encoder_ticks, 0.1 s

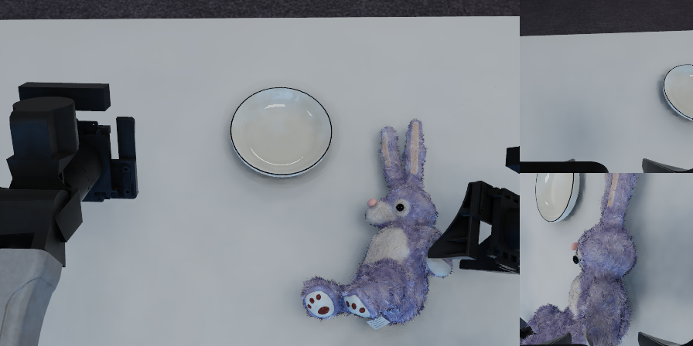R joints -22 88 67 -68 -41 -16, 247 -237 122, 26 61 -75, 0 -78 -63, 74. L joints 0 72 74 -44 -1 1, 332 252 215, 73 1 -69, 0 -100 -2, 74. Camera 2 33 895, 44 1 -90, 1 -100 0
1801,3046,2814,1275,1577,1871,74,2048,2873,2885,1544,2038,2054,74

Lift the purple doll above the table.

1827,3029,2777,1348,1583,1920,74,2048,2873,2885,1544,2038,2054,74
